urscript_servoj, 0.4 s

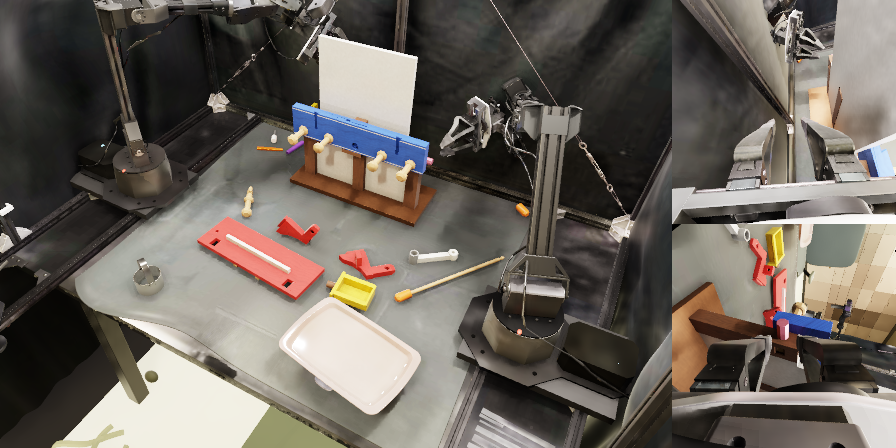R joints -70 41 -22 53 120 135, 304 -188 175, -86 39 -33, -36 2 93, 24. L joints 57 2 5 -52 45 86, 367 93 290, 23 -82 -52, -96 -9 -27, 34. Camera -682 -461 855, 64 36 -68, 49 -87 0
servoj([-1.2153, 0.7129, -0.3866, 0.9191, 2.1022, 2.3517]) # right
rq_move(155) # right
servoj([0.9954, 0.0339, 0.0900, -0.9160, 0.7830, 1.5021]) # left
rq_move(113) # left

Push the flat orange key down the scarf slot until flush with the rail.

servoj([-1.2316, 0.7132, -0.3881, 0.9172, 2.1054, 2.3516]) # right
rq_move(150) # right
rq_move(112) # left
